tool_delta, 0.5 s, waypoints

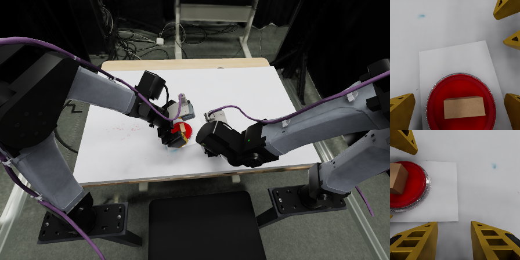R 79 541 335, -24 69 69, 94 -2 34, 31. L -15 551 375, 67 73 13, 18 1 -98, 93. Camera 583, 4 83 56, 100 -5 0

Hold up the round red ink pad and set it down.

R500500500500500500499 L487505514500496498500
